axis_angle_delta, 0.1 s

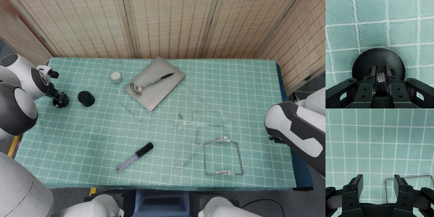R 326 -442 182, -1 0 -100, -100 6 1, 44. L 527 556 35, 0 0 -100, -18 -98 0, 11. Camera 139 -15 874, 37 2 -93, 2 -100 -1

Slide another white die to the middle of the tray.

right gripper: 4.4
left position: 0.7 0.2 -0.5; rotation: 0.39 0.80 0.45 0.3; gripper: 0.3
